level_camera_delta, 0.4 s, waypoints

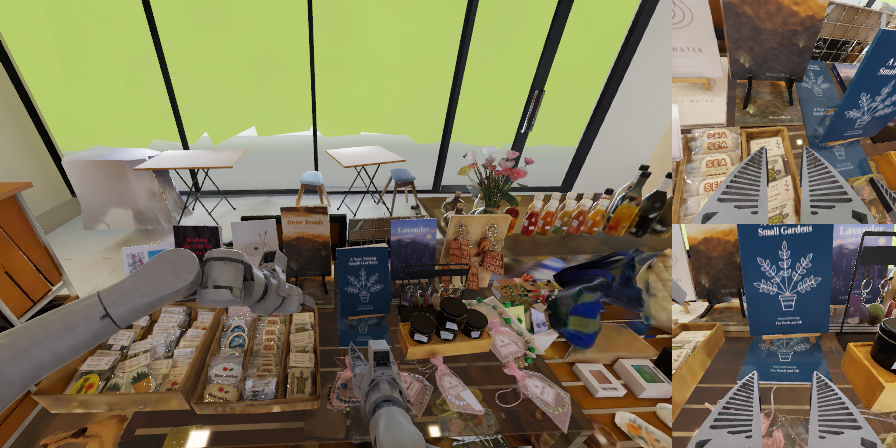R 82 645 463, -3 46 89, 100 0 4, 70. L -91 555 523, 27 79 55, 96 -24 -14, 45. Base. Camera 675, 0 50 87, 100 0 0

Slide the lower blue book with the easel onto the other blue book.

R500503496499500500501 L500500500500500500501
